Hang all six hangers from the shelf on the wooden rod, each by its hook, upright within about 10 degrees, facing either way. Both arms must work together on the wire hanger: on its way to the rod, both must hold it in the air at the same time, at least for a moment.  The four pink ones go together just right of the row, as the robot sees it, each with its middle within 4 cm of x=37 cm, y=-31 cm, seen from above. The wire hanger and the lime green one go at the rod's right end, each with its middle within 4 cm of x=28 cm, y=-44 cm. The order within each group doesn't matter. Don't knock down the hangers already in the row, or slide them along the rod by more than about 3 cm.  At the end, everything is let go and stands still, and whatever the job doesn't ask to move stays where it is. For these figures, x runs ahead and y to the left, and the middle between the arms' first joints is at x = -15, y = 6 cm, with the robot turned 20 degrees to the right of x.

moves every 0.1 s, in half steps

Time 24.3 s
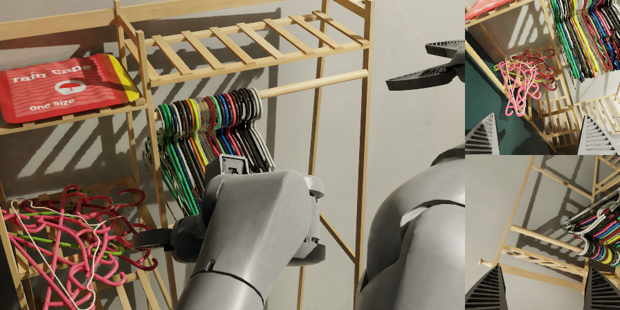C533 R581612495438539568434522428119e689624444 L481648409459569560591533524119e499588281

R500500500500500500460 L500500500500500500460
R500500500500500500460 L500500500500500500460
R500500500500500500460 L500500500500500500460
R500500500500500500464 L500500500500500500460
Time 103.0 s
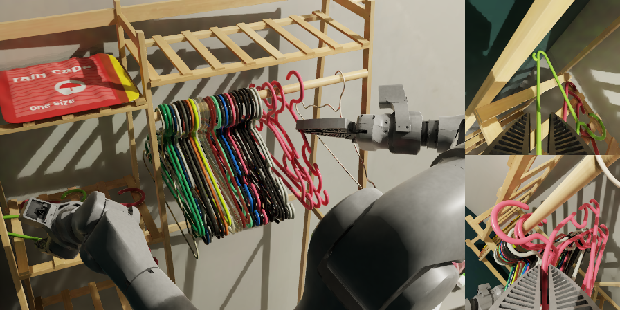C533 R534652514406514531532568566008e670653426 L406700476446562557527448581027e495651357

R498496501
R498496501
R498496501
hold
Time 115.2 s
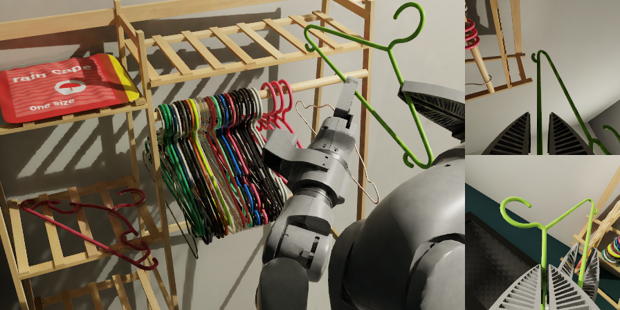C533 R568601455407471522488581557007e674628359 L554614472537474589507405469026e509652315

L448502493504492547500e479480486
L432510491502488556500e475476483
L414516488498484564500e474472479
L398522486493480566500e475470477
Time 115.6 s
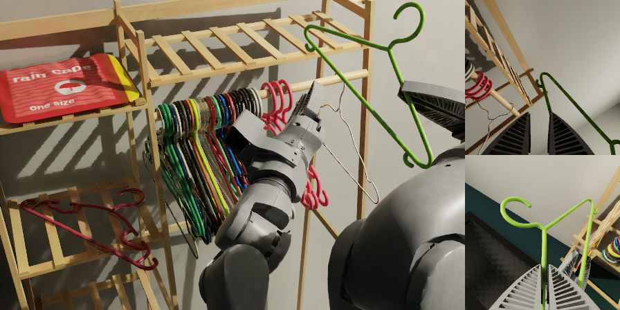C533 R568601455407471522488581557007e674628359 L534617470534490594552419473026e504647311

L385524482491478568500e477470476
L376522478489476565500e481470477
L377518474487476557500e485474479
L387510473488478546500e488478482
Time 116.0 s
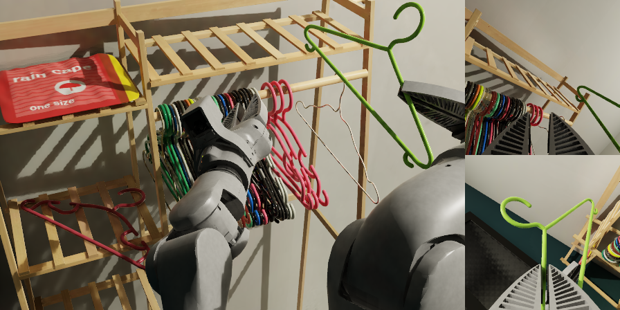C533 R568601455407471522488581557007e674628359 L506620466516509598585448491026e501642306

L410506474489482536500e491482487
L447502482492490523500e494490492
L483502494497498510500e497496497
hold
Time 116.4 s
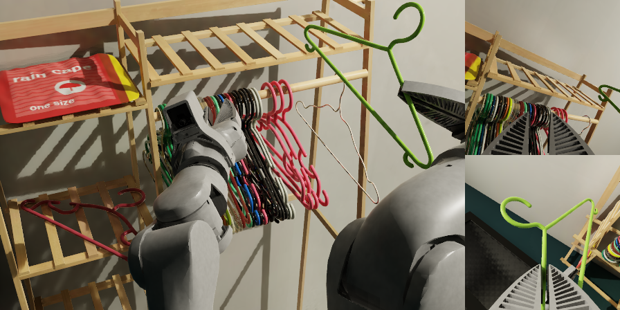C533 R568601455407471522488581557007e674628359 L496620463507514599592460499026e500640304

hold
hold
hold
L493508504499498498500e497500503
L466528520493492488500e485500517
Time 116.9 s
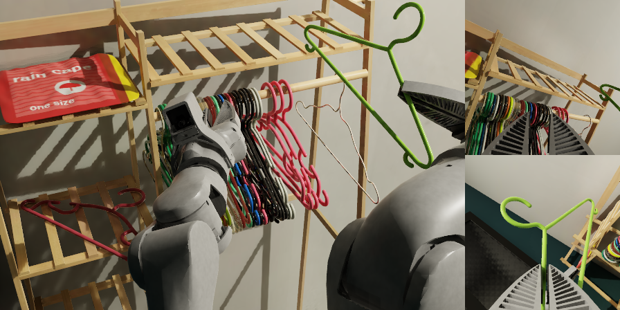C533 R568601455407471522488581557007e674628359 L494623464507516599591458501026e499640306

L432560540487484480500e468500535
L403594553480478474500e458496549
L386634555471472470500e449492559
L377668543460468471500e446486566
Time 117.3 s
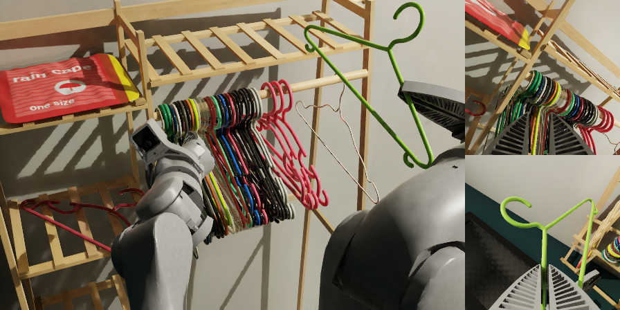C533 R568601455407471522488581557007e674628359 L480643472497530595581445520026e493639313

L375692519453464473500e446480566
L378700491448464478500e448476563
L388690461447466482500e454474558
L401658443454468488500e463474548
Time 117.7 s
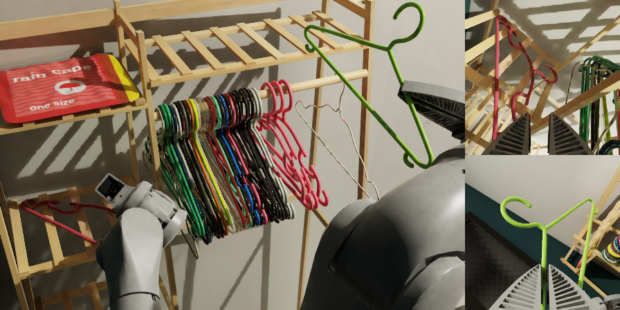C533 R568601455407471522488581557007e674628359 L457689469483568571559449563026e482635327

L422616443463474492500e473478534
L450562460476484496500e482486522
L477516486492494500500e492492508
L494498498
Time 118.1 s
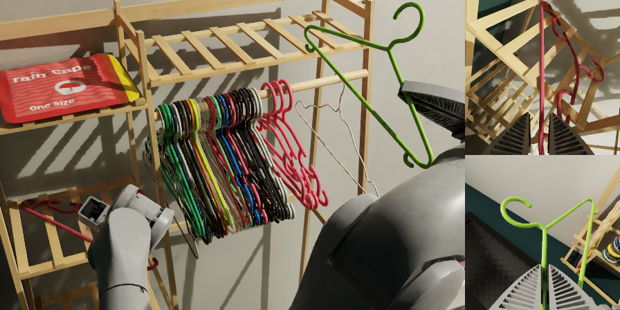C533 R568601455407471522488581557007e674628359 L449701462478578558551458575026e479632331

hold
L503498503
L503498503
L503498503
L503498503
L503498503
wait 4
R512526511497502495494e506496502
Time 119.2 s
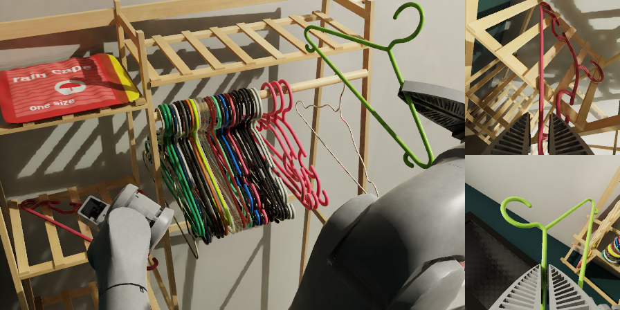C533 R568602455407471522488582557007e675628360 L449700462479578559551458575026e479632331

R548588539490504483494e522490510
R596650566481508470494e540482521
R635666578478512467494e549476527
R640636572480514472494e545474526
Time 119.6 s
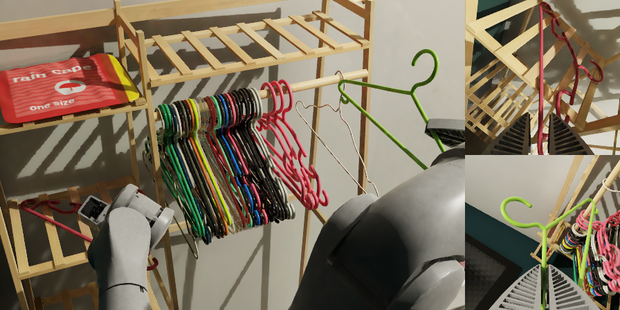C533 R588628469405491531507588547007e681626364 L449700462479578559551458575026e479632331

R601586547489510480494e530480518
R545540518494504490494e514490508
R510516503
R502508499
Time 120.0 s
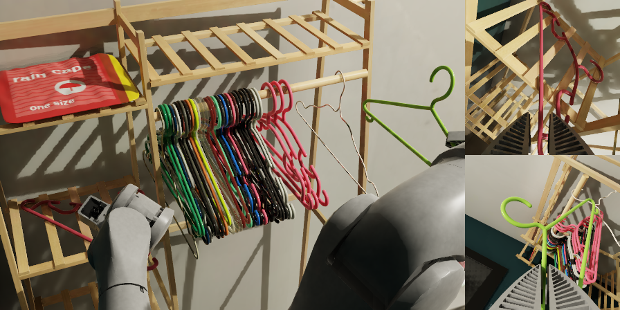C533 R597635473406498534514589544007e684623366 L449700462479578559551458575026e479632331

R502508501
R502508501
R502506501
R500506500
R500504500
hold
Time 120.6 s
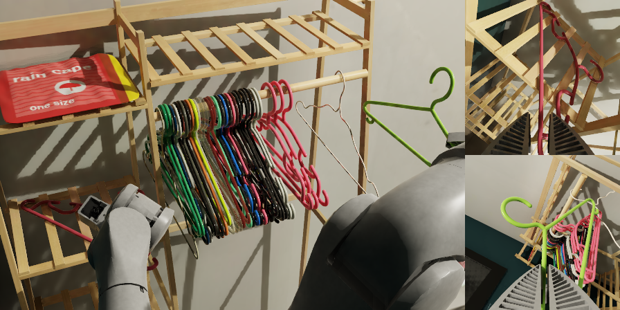C533 R598636473406498534514589544007e685623366 L449700462479578559551458575026e479632331

hold
R497508510e500510508
R487522536504500501494e499538535
R469536571510498501494e496570571
R450542605517498498494e491592607
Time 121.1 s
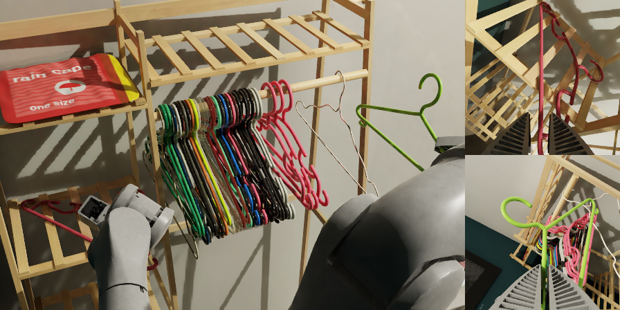C533 R595642480406499534515588545007e685630372 L449700462479578559551458575026e479632331

R435542632521498497494e482596634
R424532648524498494494e475588653
R425518654525498490494e470570655
R433502646524500488494e469548645
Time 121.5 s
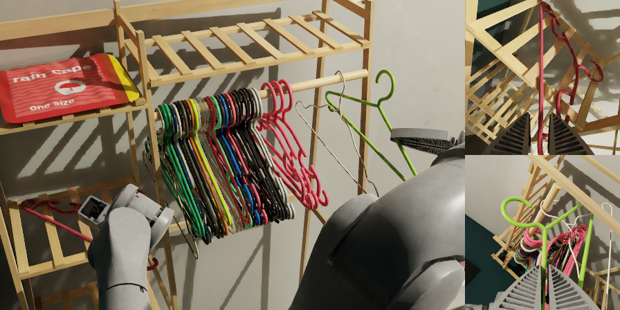C533 R581653510405502532521579558007e680647402 L449700462479578559551458575026e479632331

R447492623521502489494e472528617
R465486578516502494494e481514574
R485486535507500498494e490506532
R493490511
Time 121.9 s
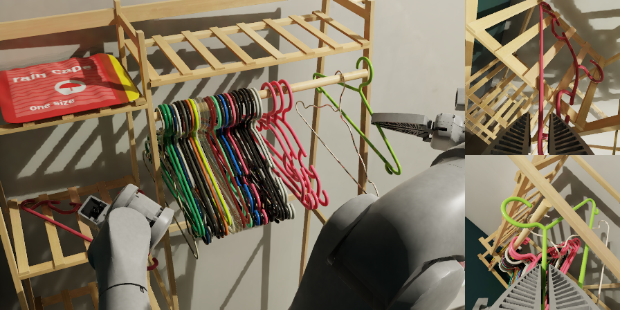C533 R575652523406504533526573564007e677650415 L449700462479578559551458575026e479632331

R497494503
R499494504
R499494504
R499494504
R499494502
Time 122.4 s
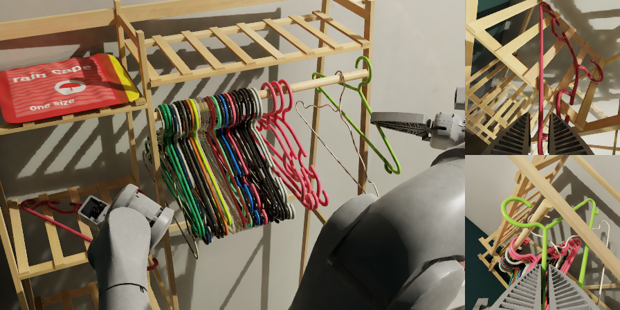C533 R575652523406504533525573564007e676650416 L449700462479578559551458575026e479632331

hold
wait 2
R494502507498500499494 L498508506500502500496
R490506514494500498494 L497514510
R489506512492500500494 L494514509
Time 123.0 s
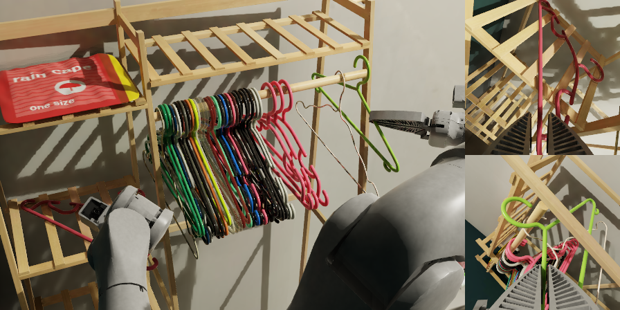C533 R574652525406506534527574562007e676650418 L449702464479578559552458574023e479632332

R490506506492500500494 L496512509
R491508504492500498494 L496512509499502502500e487484509
R491508504492498498494 L496512509e485480509
R494506500 L484502504499500504500
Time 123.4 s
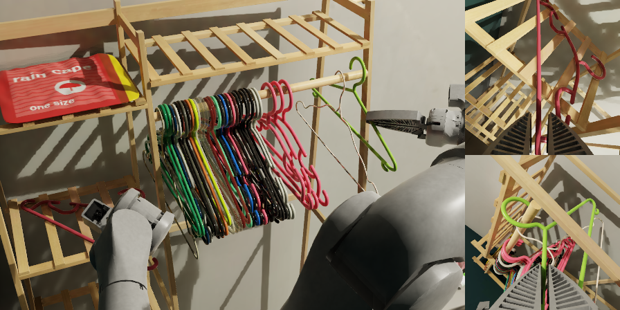C533 R573654527406508533528576559007e676650420 L449705465480578559553458574023e477631334

R494508500496500499494 L488504505
R494510498494500498494 L490506506
R493508496494498500494 L492508506
R493506496 L495508505
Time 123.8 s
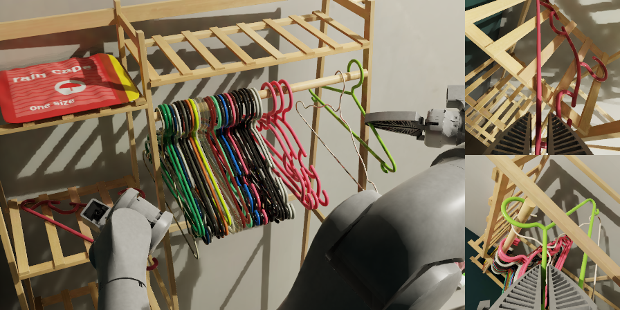C533 R572655527406510533528577557007e676650421 L448706467479578559553459574023e477631336

R495506497496500499494 L495508503e491488504
R497506497 L495506503e491484504
R497504495496498501494 L487498503
R497506497 L491500502
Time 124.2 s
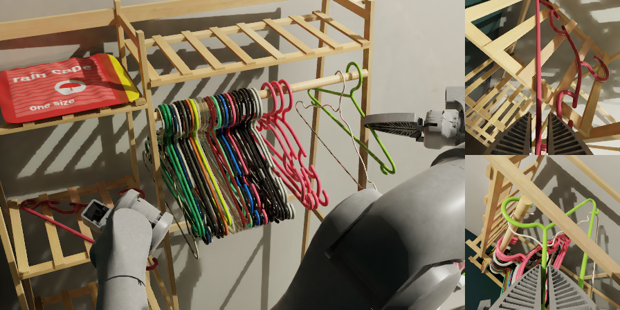C533 R572657528406512533529578555007e676650422 L448707467479578558553459574023e476629336

R497506497 L495504503
R497506495498500499494 L495504503
R497506495 L495504503
R498506493496500499494 L496504501
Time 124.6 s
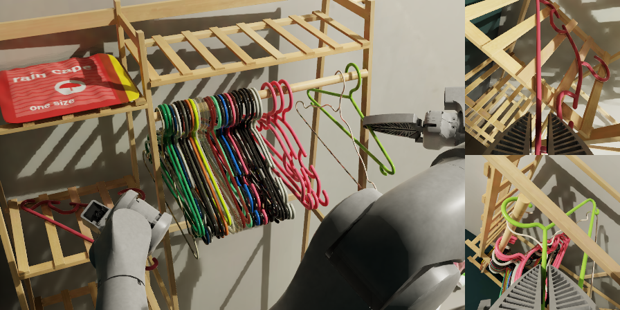C533 R572657528406512533530578555007e675650422 L448707468479578559553459574023e476629337

R500508494 L496504501e493488502
R500508494 L493504502e491486504
R501508496 L487498503
R501510496496500499494 L491500502
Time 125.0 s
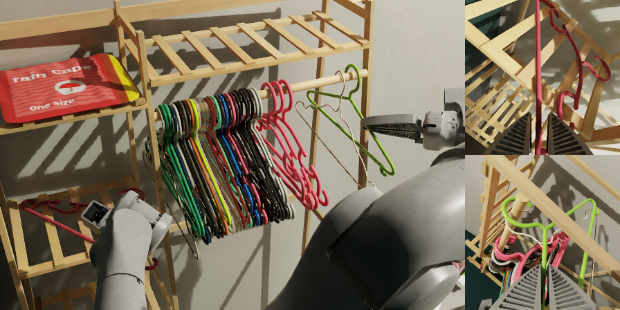C533 R572658527406513533530579554007e675650422 L447708469479578558553459574023e475628338

R500512494 L496504501
R500510494 L498504501
R500506494 L496502501
R500506494 L496500501
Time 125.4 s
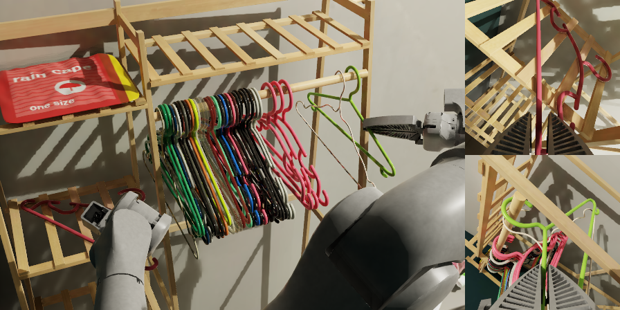C533 R572659527407514533530579553007e675650422 L447709469479578559553459574023e475628338

R500506494 L496500501
R498506493 L496500501
R498506493 L496502499
R499504496
hold
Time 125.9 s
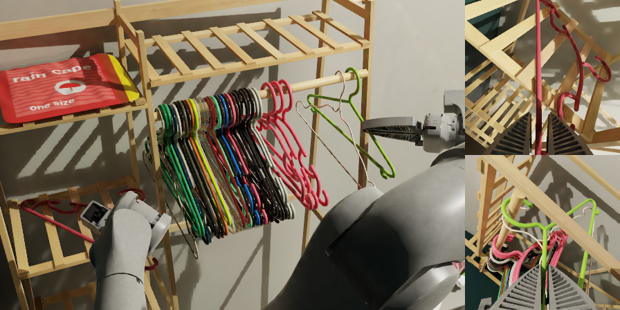C533 R572659527406514533530579553007e676650422 L447709469479578559553459574023e475628338

hold
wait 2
R500502500498500499532 L500500500500500500477
R500502500498500499532 L500500500500500500477
R500500500500500500522 L500500500500500500492
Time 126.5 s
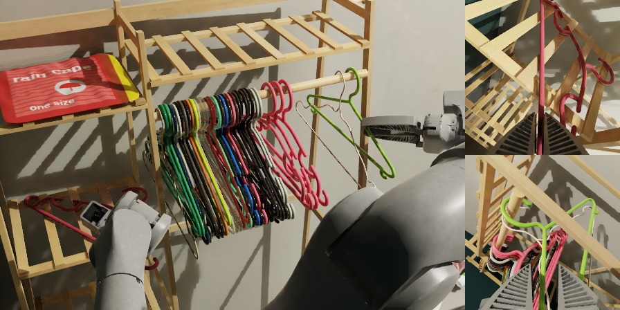C533 R572660527406514532530580552036e676650422 L447709469479578559553459574009e475628338

L500500500500500500492
L500500500500500500492
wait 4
R524484502 L500484500
R549470502 L500468500
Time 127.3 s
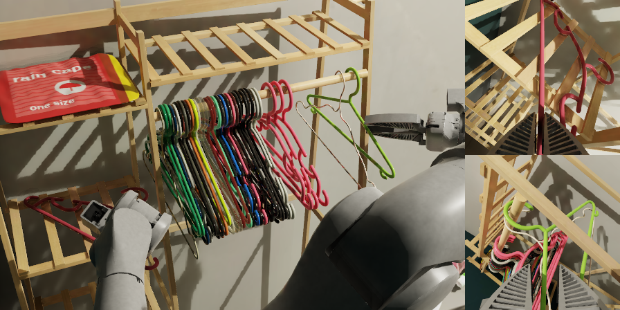C533 R575657527406514533530579553037e677649421 L447707469479578558553459574009e475628337

R545472493 L506464491509494496492
R528482480 L511470482517490492492
R526476470 L526482463522486487492
R534472465 L532478457524482486492
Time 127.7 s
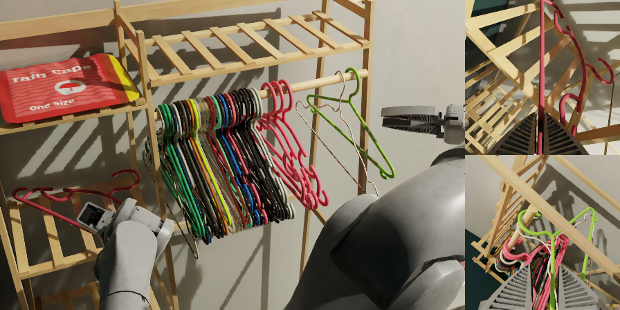C533 R582652524407514533530579553037e681646418 L449699466477571567544446572009e477627327

R536474466 L539484452524484486492e528488416
R534474465 L541486453524488486492e528484423
R518484478 L523496467513494491492
R505498489 L517512484
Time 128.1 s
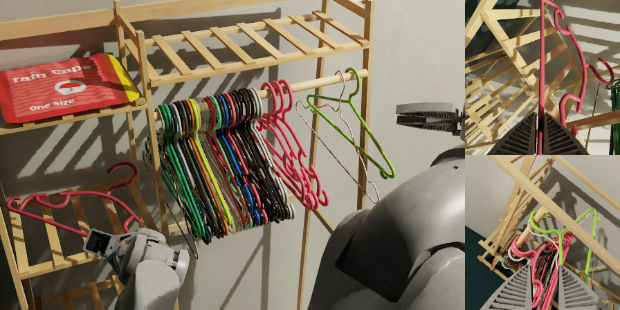C533 R587648519407514533530580552037e684644414 L454697459477563574535434567009e482626315

L505502497
L501496502
L501496502
L501494502
L499496502
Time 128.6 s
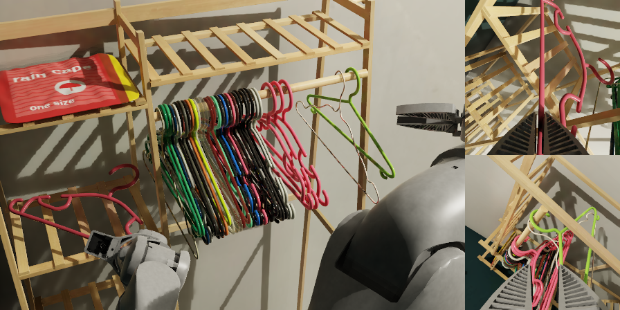C533 R587648519406514532530580552037e684644413 L455697459478563574535434567009e482626314

hold
hold
L506488491506496500492
L515478483513492497492
L533480467519492492492
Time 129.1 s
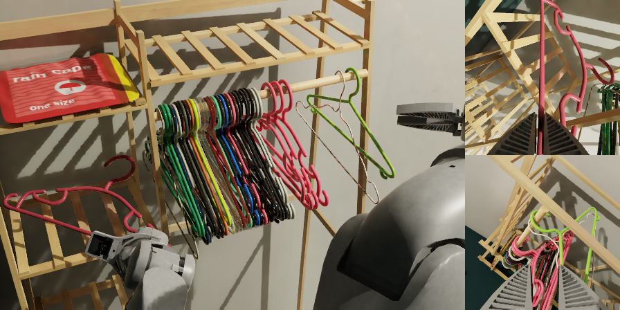C533 R587648519406514532530580552037e684644413 L455693458476559577532430564009e484626312

L540480457523492490492
L554482444525494490492
L560478437529494491492
L567476435531498492492
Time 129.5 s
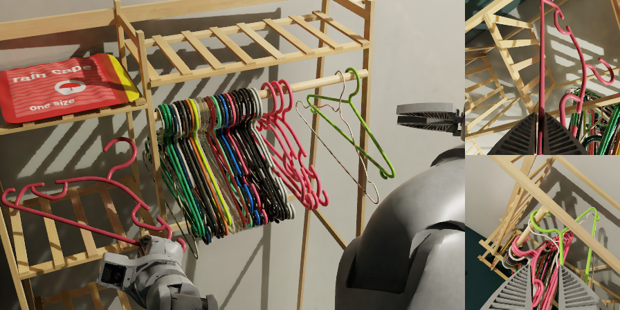C533 R587648519406514532530580552037e684644413 L465683449475539588526415545009e496624295

L568474431531502493492
L570470431530506497492
L571468432529510501492
L572466436526514505492
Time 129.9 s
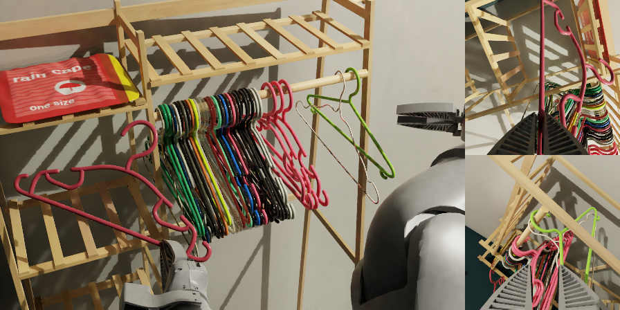C533 R587648519406514532530580552037e684644413 L477673437480517597528407522009e509620283

L568468437525516507492
L567468443522520510492
L564470446519520513492
L555476456517518513492e518488486
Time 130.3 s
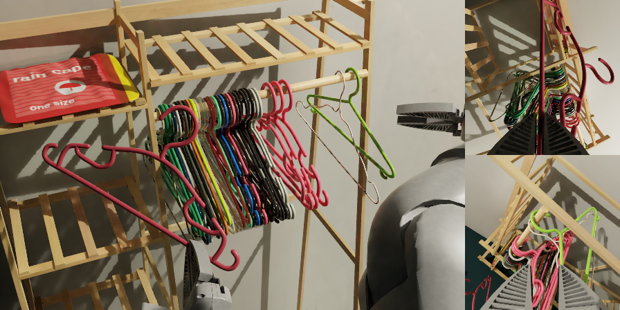C533 R587648519406514532530580552037e684644413 L488665428491500600537407503009e514615278

L544480464513516512492e513494491
L524492479507510506492
L510504492
L505506497
